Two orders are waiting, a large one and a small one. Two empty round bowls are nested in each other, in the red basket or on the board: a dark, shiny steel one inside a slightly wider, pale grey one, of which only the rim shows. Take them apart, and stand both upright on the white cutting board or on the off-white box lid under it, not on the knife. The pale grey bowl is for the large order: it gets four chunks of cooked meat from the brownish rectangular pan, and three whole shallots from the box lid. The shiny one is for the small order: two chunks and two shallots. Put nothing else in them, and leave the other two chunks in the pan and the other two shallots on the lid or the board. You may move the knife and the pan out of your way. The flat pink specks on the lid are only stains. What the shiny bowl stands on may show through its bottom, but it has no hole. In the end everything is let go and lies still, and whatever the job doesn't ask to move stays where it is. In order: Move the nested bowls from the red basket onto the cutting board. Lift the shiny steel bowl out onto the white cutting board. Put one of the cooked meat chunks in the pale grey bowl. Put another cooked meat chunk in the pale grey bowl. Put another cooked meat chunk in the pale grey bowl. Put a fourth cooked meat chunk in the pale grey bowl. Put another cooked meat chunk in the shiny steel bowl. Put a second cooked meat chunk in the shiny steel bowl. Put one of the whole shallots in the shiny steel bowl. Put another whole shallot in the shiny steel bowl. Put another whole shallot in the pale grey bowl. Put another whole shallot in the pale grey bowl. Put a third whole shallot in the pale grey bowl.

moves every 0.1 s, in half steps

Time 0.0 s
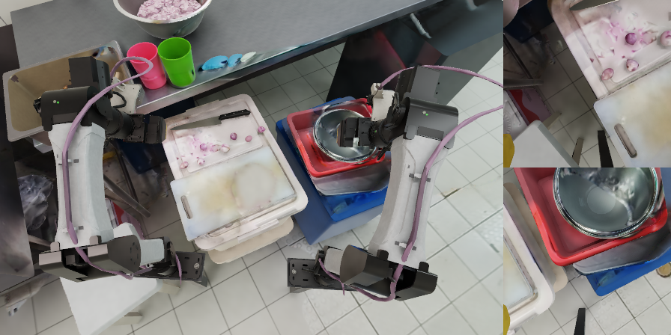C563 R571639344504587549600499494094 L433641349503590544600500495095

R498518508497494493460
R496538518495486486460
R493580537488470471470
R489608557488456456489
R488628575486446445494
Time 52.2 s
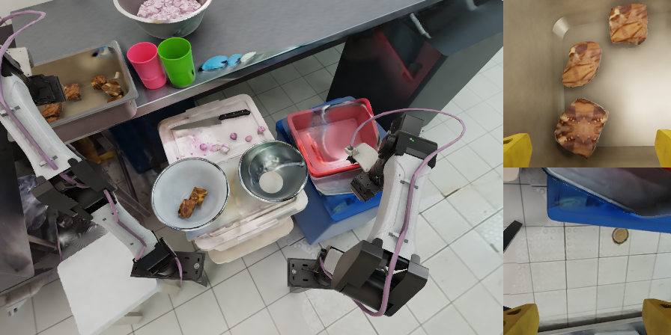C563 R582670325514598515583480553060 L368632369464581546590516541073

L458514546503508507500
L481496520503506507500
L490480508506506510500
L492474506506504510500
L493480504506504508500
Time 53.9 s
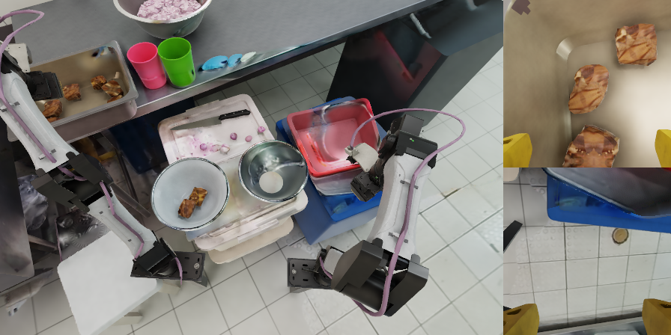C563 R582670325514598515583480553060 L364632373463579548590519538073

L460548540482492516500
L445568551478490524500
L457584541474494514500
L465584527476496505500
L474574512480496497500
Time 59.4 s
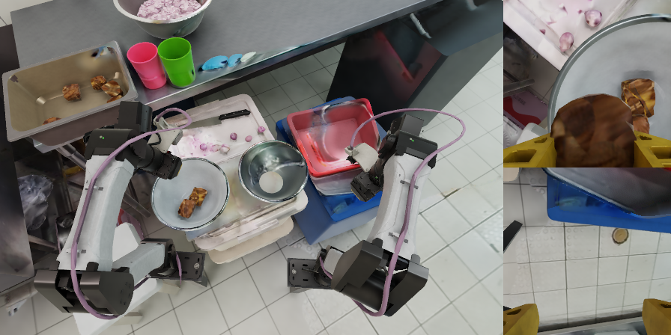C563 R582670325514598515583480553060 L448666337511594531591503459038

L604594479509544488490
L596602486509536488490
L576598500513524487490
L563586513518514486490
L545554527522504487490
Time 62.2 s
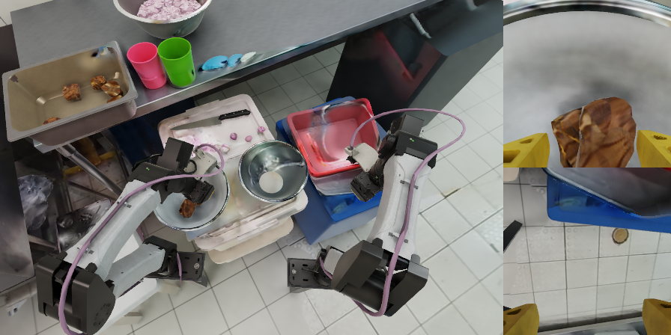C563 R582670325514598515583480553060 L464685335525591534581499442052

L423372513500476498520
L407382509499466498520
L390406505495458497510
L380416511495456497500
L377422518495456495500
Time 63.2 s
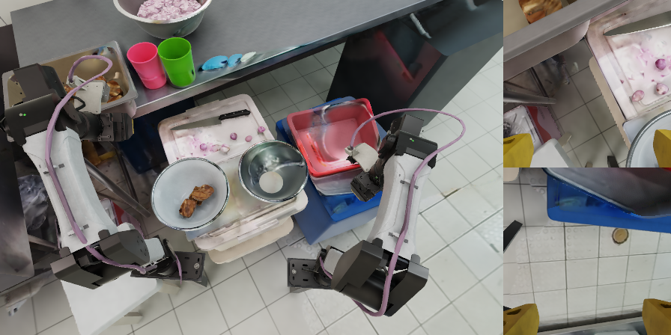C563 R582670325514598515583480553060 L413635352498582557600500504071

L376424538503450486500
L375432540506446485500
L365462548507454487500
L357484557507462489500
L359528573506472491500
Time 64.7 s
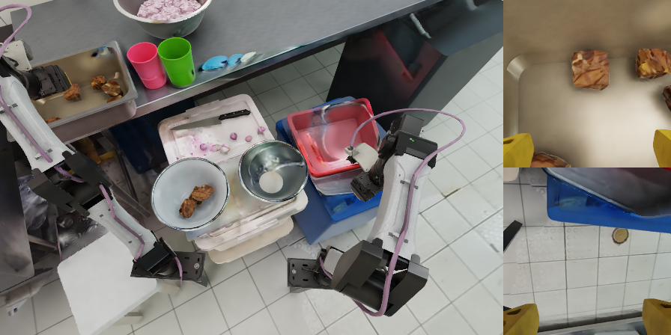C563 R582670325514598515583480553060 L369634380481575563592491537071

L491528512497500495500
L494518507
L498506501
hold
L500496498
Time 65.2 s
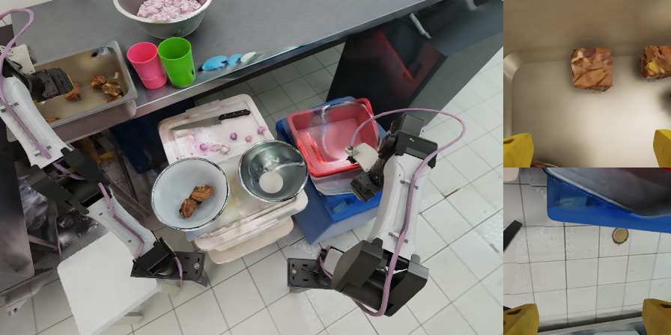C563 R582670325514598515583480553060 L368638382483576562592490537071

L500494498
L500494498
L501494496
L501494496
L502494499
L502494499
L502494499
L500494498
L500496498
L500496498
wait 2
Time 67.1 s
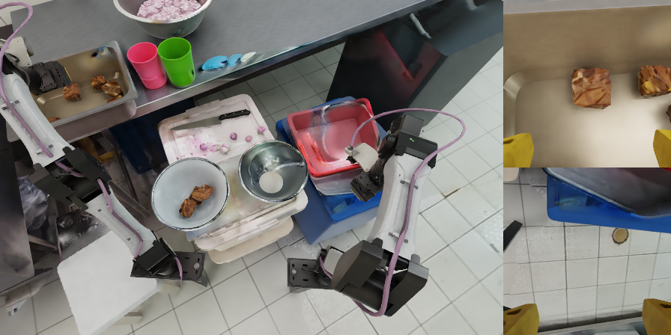C563 R582670325514598515583480553060 L366635387482573566593491536071

L471602596495498497500
L476620576489498495500
L481604545492496498500
L480580532
L484558523503496505500
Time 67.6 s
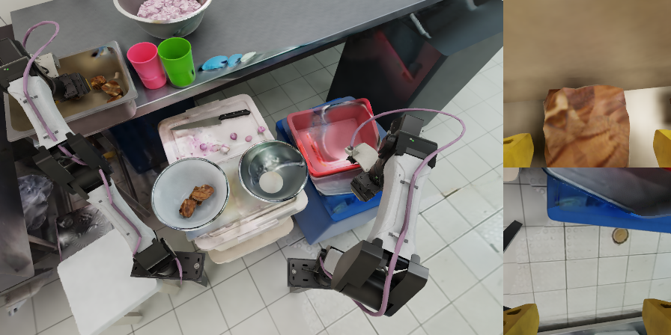C563 R582670325514598515583480553060 L365659398488580559592487536071

L487514520508496510500
L500500500500500500500
L500500500
L501496496
L500506500
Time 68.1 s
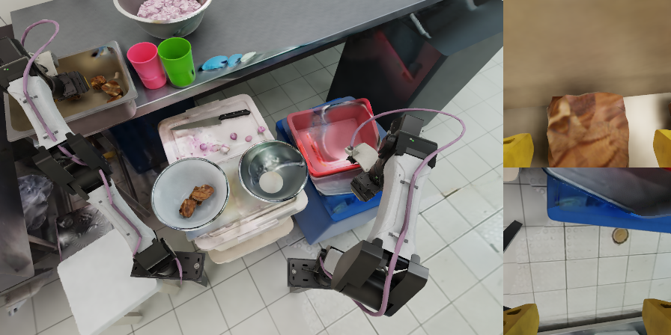C563 R582670325514598515583480553060 L364656399486578561592488536071

L500526500495500497500
L500530500495500497500
L500530500495500497500
L500526500
L498518501
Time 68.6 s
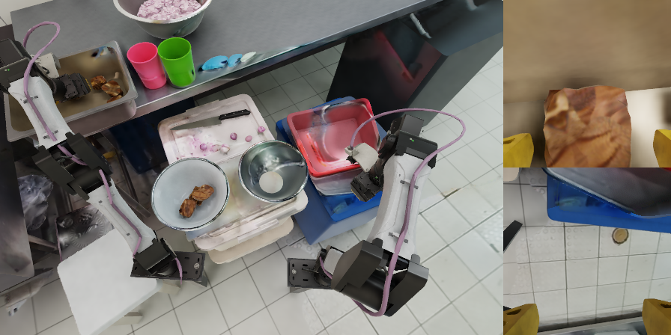C563 R582670325514598515583480553060 L365658398487579560592488537071

L497512503
L497510503
L497506503
L498506501
L498506501
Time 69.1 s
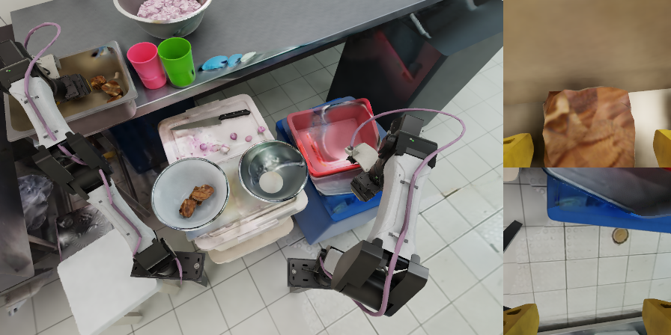C563 R582670325514598515583480553060 L364659398487579559592488537071

hold
hold
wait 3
L497496503501500504500
L496492509502498509500
L494494507503498507460
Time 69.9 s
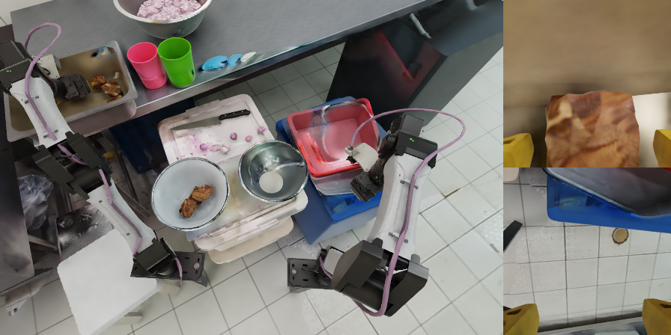C563 R582670325514598515583480553060 L364659399486579560592488537062

L497496505501498506460
L501494502501500504460
L502494500500500502460
L502494500500500502460
L504494501500500502460
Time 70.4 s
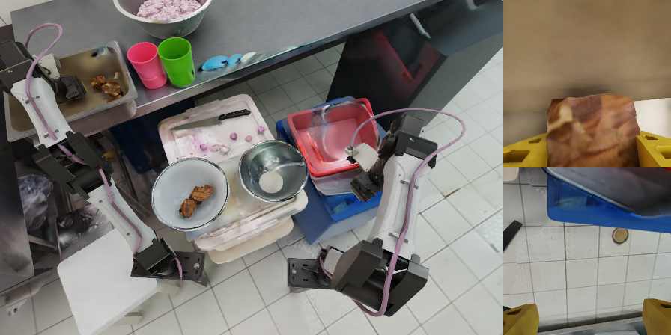C563 R582670325514598515583480553060 L363659399485579560592490537043

L502494500
L502494499
L502494499
L502494499
L502496499
L502494499
L502496499
L502496499
L500496498
L500496498
L500496498
L500496498
L502496499
L500496498
L500496498
L500496498
hold
L502496500
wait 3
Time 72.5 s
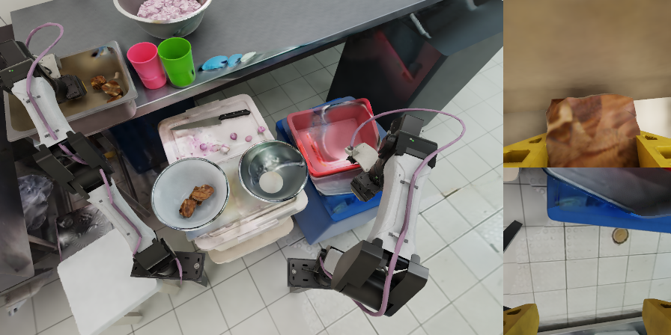C563 R582670325514598515583480553060 L363659399484579559592490537043

hold
L502478490503500503490
L505460481505500503490
L513414456511500507490
L518372434516500512490
L524344417520500513490
L524334409521502515490
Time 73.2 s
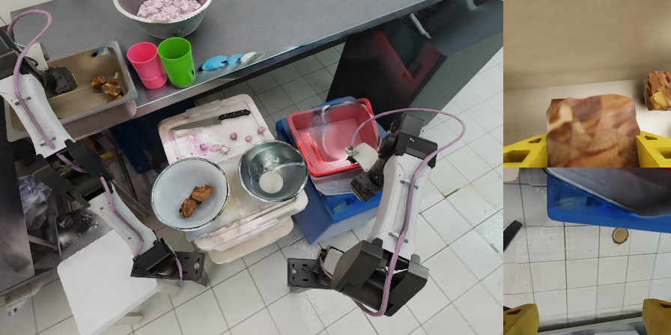C563 R582670325514598515583480553060 L367640390480574564592492538043

L544360400514496510490
L568388397507492504490
L603440389494484492490
L619480388486474482490
L631518391479466476490
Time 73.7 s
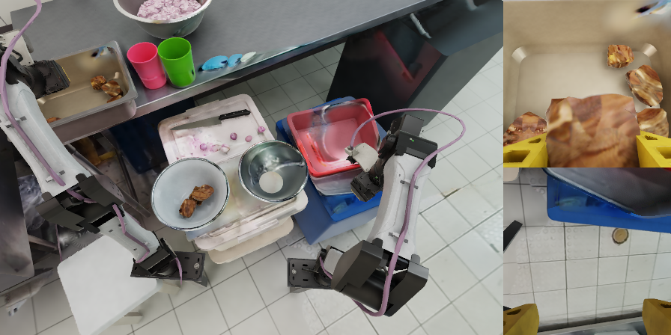C563 R582670325514598515583480553060 L386619368475571565590492543043

L626534394477460476490
L619554399475454476490
L613566404475450478490
L605592414472446479490
L597608422471444483490
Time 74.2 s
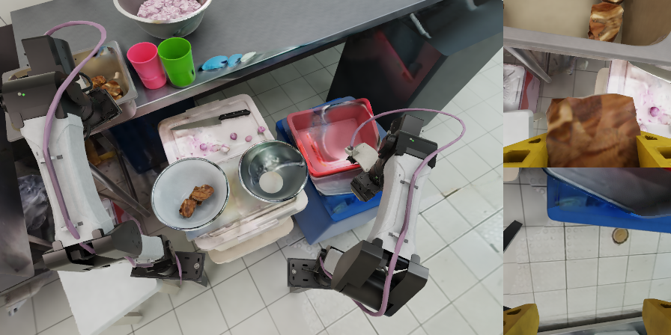C563 R582670325514598515583480553060 L417629349478584549580487559043

L588622433471440485490
L584626440472440487490
L581626443478438491490
L583626446481438491490
L574632450481438493490
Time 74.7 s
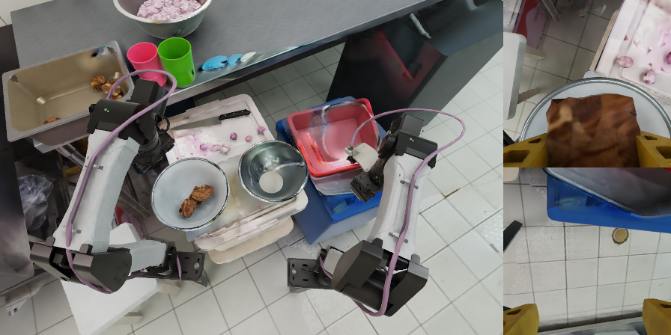C563 R582670325514598515583480553060 L441654337478594525564494577043

L564638456479440493490
L540654470486448497490
L526666486492460498490
L515660497498470500490
L510642511502478499490
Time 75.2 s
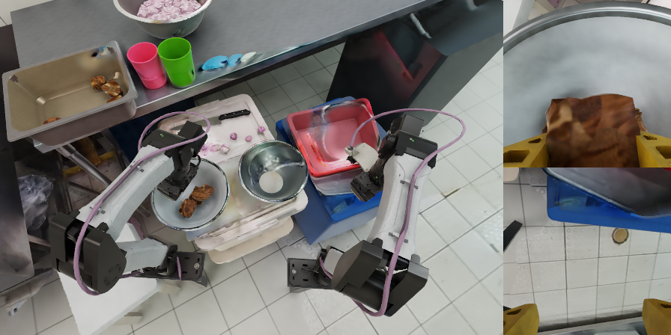C563 R582670325514598515583480553060 L449684329476597509545503589043

L506606518507484497490
L504580517504488499490
L501546513504492501490
L497528505501494502490
L493522496497496503515
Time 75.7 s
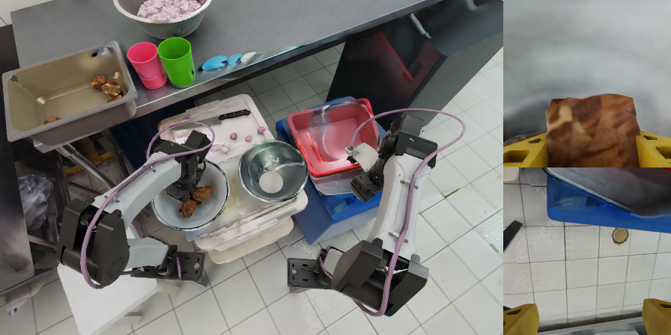C563 R582670325514598515583480553060 L451695333478597513541496591043

L488520489495496505515
L487520485492496506514
L486520482490496506500
L487516485490498506500
L490510489495498505500
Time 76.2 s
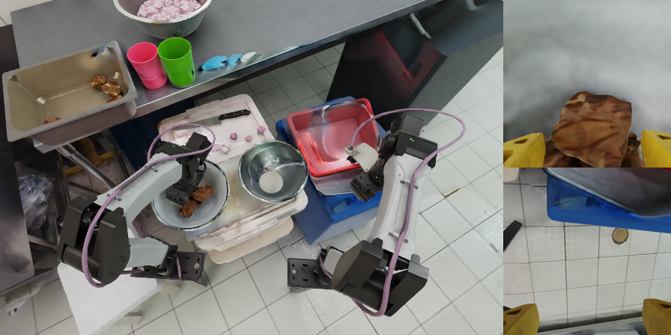C563 R582670325514598515583480553060 L451697332478597512540498592057

L494504492
L495502495
L496498499
L496498499
L496498499
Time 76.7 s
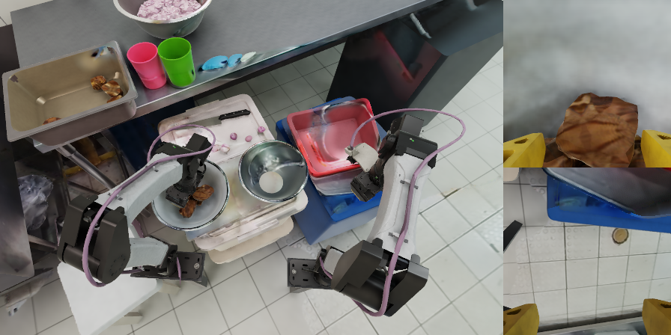C563 R582670325514598515583480553060 L450697332477597511539499592057

hold
hold
hold
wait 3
L497478503
L494456507502504500500
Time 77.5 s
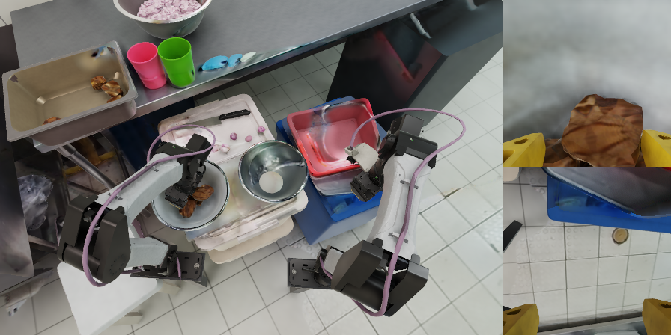C563 R582670325514598515583480553060 L449696331476596510539501592057

L483404521506506499500
L470364532508510500500
L451336542514516503515
L437334541515522508515
L424348542516528512507
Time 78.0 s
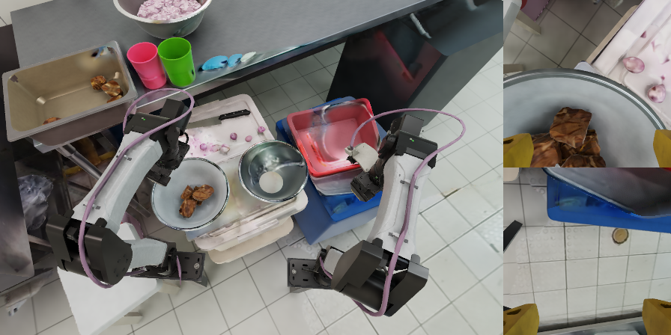C563 R582670325514598515583480553060 L442669342476595521541490591071

L417356548517534514500
L414362558519536515500
L416366568519538517500
L422368578519538515500
L427368581520540513500
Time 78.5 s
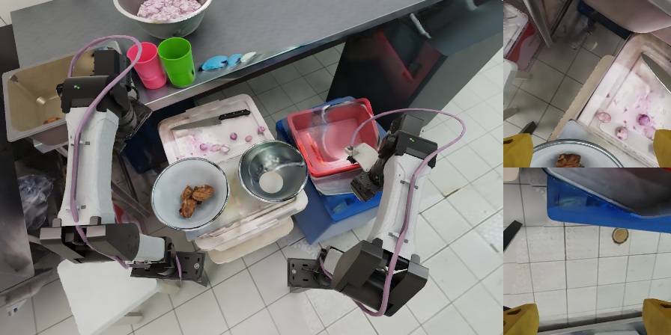C563 R582670325514598515583480553060 L422640354471588537552482584071

L425376589522544511500
L422384595524548512500
L416426610521558515500
L412462627520568519500
L435514624509566513500
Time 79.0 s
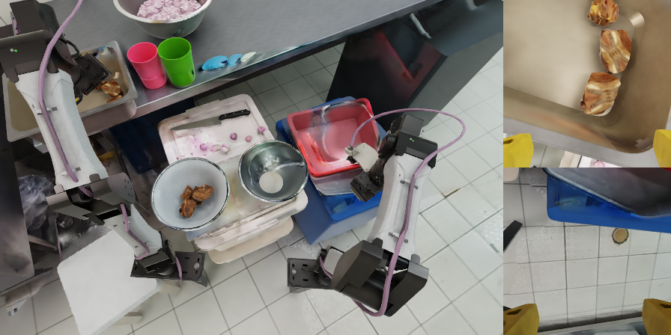C563 R582670325514598515583480553060 L401625372474582551569478569071

L455534627504560507500
L484530603505548503500
L500518576508538502500
L510500537508526502500
L511480523514518503500
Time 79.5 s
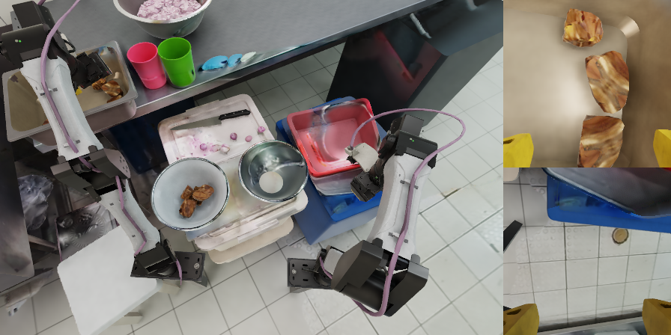C563 R582670325514598515583480553060 L395635386485585551582482555071

L509474521516514504500
L508476520514512501500
L508470520516510502500
L506468520518510502500
L504480517514508501500
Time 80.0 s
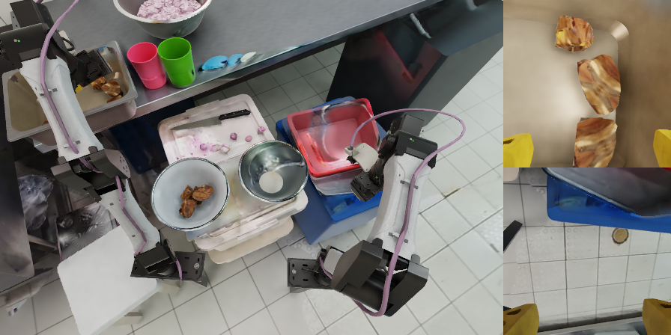C563 R582670325514598515583480553060 L396634387487583554584480551071

L503486513510506502500
L501482504508502502500
L502478500507500504500
L501482496
L501486496
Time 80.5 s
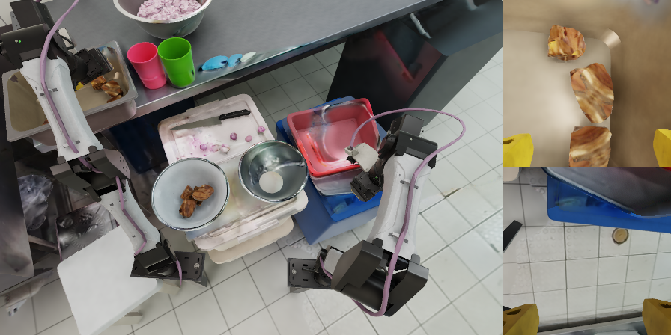C563 R582670325514598515583480553060 L396632389487581557585479549071

L499492496
L500506498
L498514501
L498514501
L496508501
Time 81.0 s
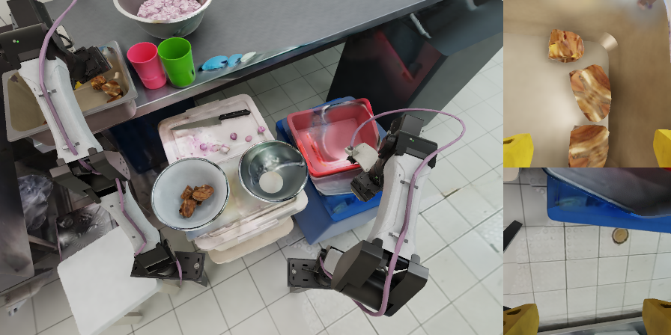C563 R582670325514598515583480553060 L396631388487580558585479548071

L498508501
L498508501
L500508502
L498508501
L500508502
L498508501
L500508502
L500506500
hold
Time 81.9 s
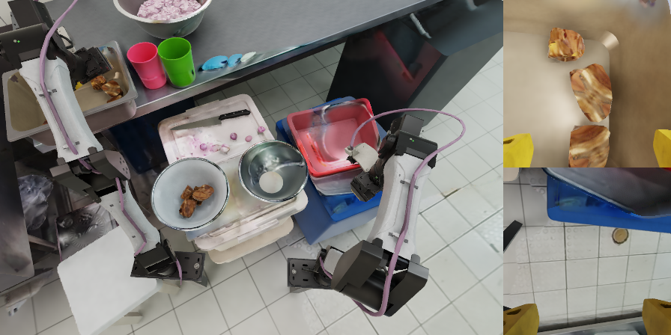C563 R582670325514598515583480553060 L396632389487581558585479549071

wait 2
L497512514501502494500
L494524527503506488500
L493546548503510480500
L491560564504514474500
L497564557501512478500
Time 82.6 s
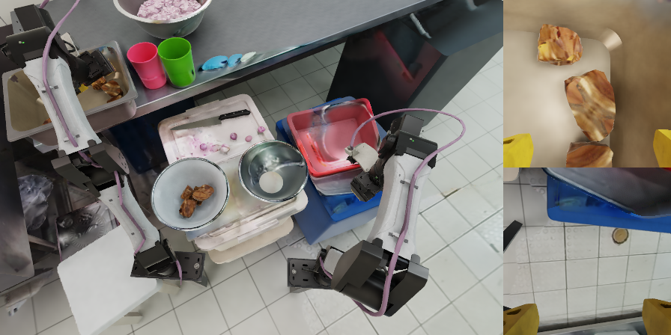C563 R582670325514598515583480553060 L394641394496583555584473548071

L506562543498510483500
L512548526495506488500
L510540517492504490500
L505540514496504493500
L508544508497504495500
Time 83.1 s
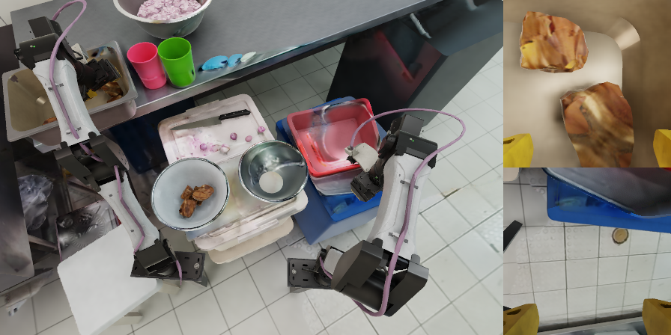C563 R582670325514598515583480553060 L394654398502587549582471549071

L507536504498504501500
L501502506503504513500
L496484509503504521500
L492488506498504524500
L491492504496504524500
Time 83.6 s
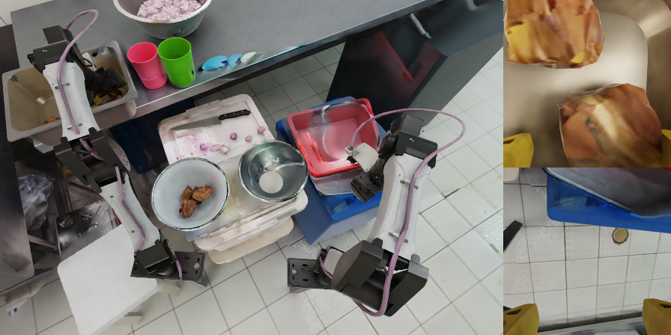C563 R582670325514598515583480553060 L394659398498590544584477549071

L488494505496504524500
L491498504498504516500
L495498505499504512500
L497498505501502506500
L499498506
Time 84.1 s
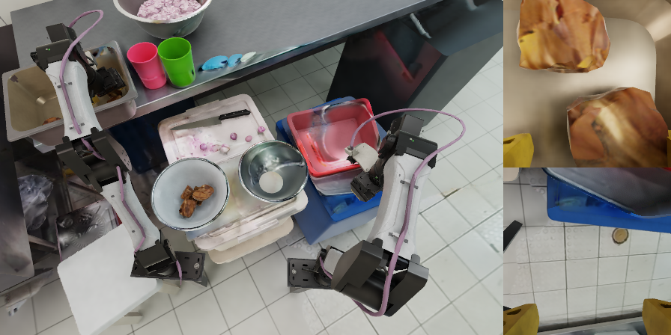C563 R582670325514598515583480553060 L392659398492590543585484550071

L501498506
L501498506
L501498506
L501498506
L501498504501502502460
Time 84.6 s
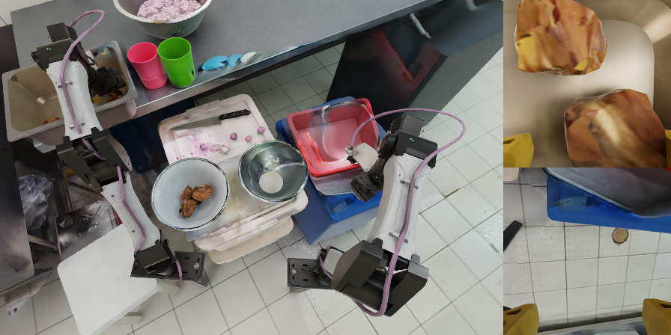C563 R582670325514598515583480553060 L392659398491590543586485549062

L499500504502502500460
L500500500500502500460
L498500500500500500460
L498500500500500500460
L500500500500500500460
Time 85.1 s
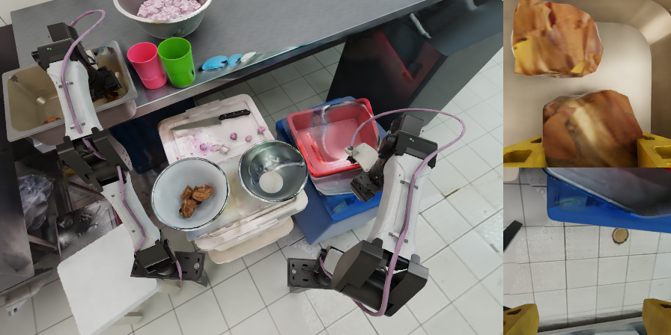C563 R582670325514598515583480553060 L392659399491590543587486548041

L499480494506500501490
L498458489511500505490
L497406477522500509490
L499354463536500515490
L506304450548500522490
L510274441558498524490
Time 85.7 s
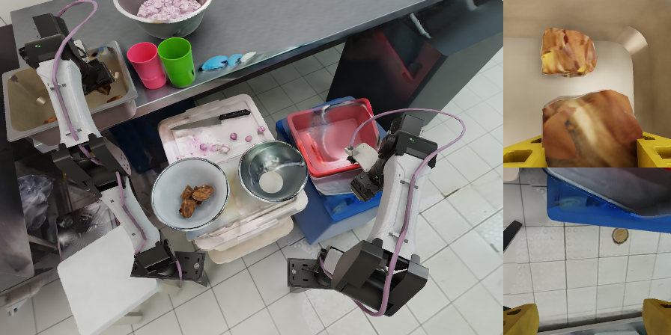C563 R582670325514598515583480553060 L392643396485583554587485546041

L559304442545512519490
L603352446525526514490
L646422457504536507490
L681472457487544501490
L686508445480542499490
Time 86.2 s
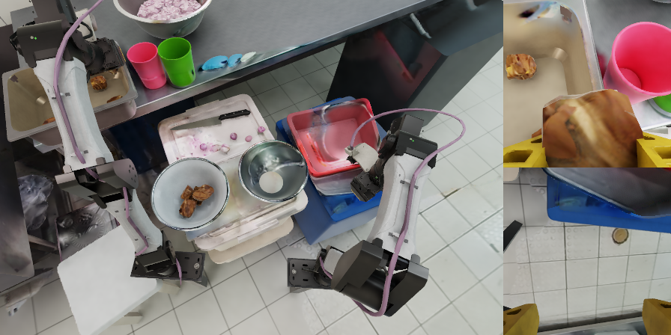C563 R582670325514598515583480553060 L416622390492574566596487526041

L675516437482536500490
L661526429485530503490
L652526431493526504490
L642536437499522506490
L634542446505518505490
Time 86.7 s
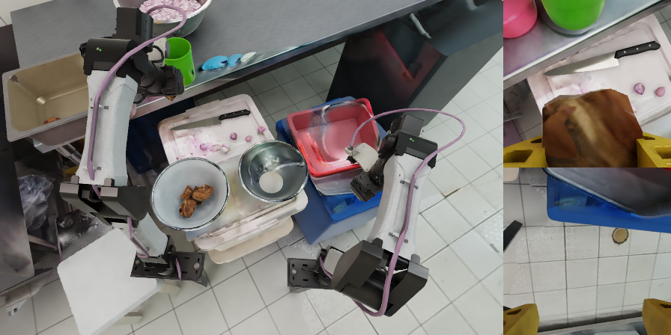C563 R582670325514598515583480553060 L452634377507585553600492499041

L630546453509514504490
L627548458512512503490
L626546462513510499490
L626546462511508498490
L626546464511508498490
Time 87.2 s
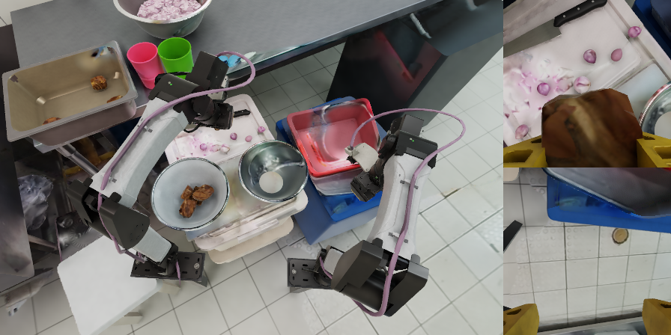C563 R582670325514598515583480553060 L482651366512587548598497480041

L628548463511508498490
L628558465507508497490
L631570467504508499490
L620592471502508500490
L609608473502508500490
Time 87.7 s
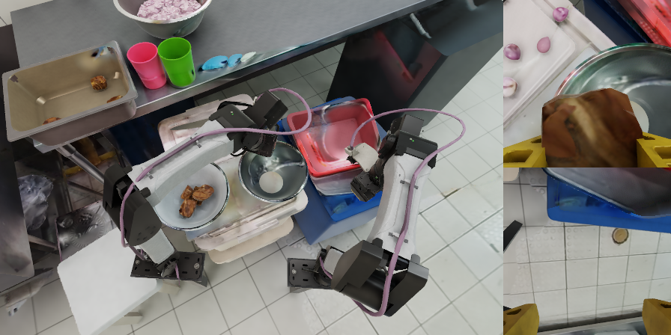C563 R582670325514598515583480553060 L511667356517588545593500464041

L574628483504504499490
L553638494507502496490
L532622504510498494490
L528600511511498490490
L525562516513496489490
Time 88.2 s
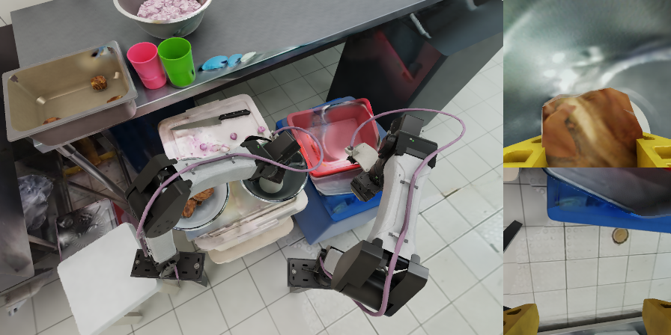C563 R582670325514598515583480553060 L518696351516590541591502459041

L523540514513496489490
L518526510511496490490
L513524507508496494490
L503516505505494495490
L499510504505494497490
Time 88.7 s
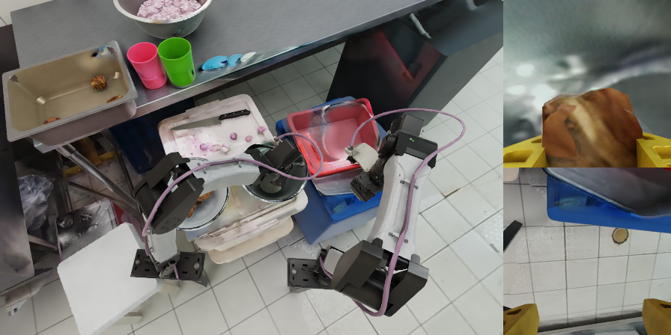C563 R582670325514598515583480553060 L522702353520587544591500458041

L496502501504494499490
L494500501504494499490
L492502498502494500517
L492504498502494500517
L492502498502496500515
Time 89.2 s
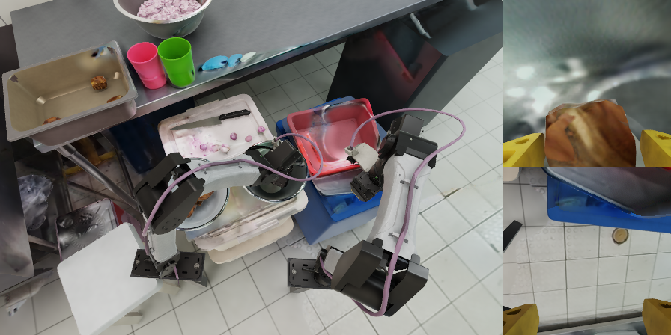C563 R582670325514598515583480553060 L522702353520586546591500460056

L492502498
L495500497
L498496500
L500494500
L500494500
L500494500
L500494500
L500494500
L500494500
L500494500
L500496498
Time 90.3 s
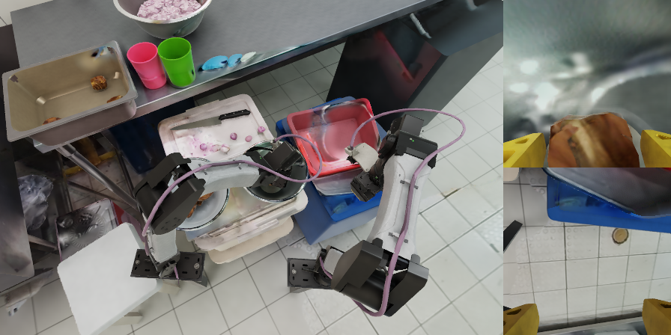C563 R582670325514598515583480553060 L521703353520586546592500460056

hold
hold
hold
hold
L496478499
L492456500
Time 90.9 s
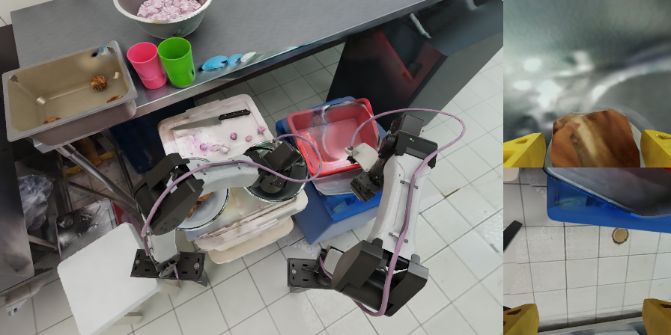C563 R582670325514598515583480553060 L521702352519587546592501460056

L483404504500498498500
L477360509
L460334511
L436334509500498500500
L400364507497490505510
